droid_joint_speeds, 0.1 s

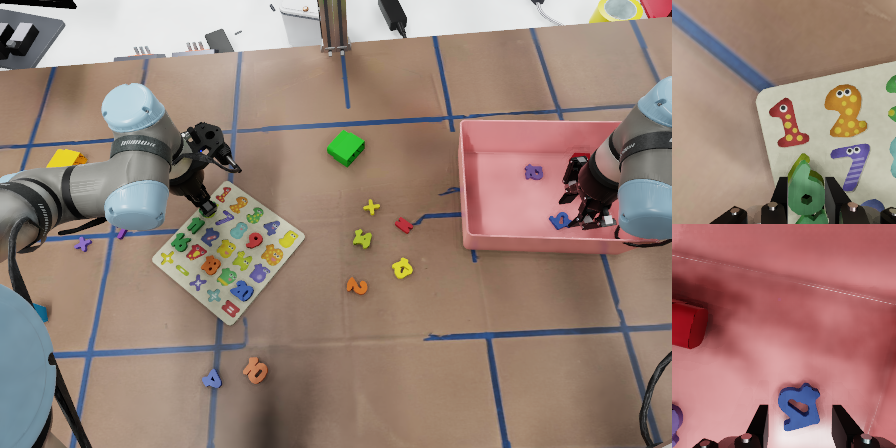R joints 69 -71 117 -137 -90 63, 525 -430 43, 0 0 -100, -99 -11 0, 44. L joints -86 -118 -106 -46 90 54, 592 280 28, 0 0 -100, -77 -63 0, 27. Camera 186 -21 808, 41 4 -91, -4 -100 -6

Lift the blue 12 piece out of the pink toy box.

[0.00, 0.05, 0.02, -0.07, 0.00, 0.00, 0.50, 0.00, -0.02, 0.00, 0.01, 0.00, 0.00, 1.00]
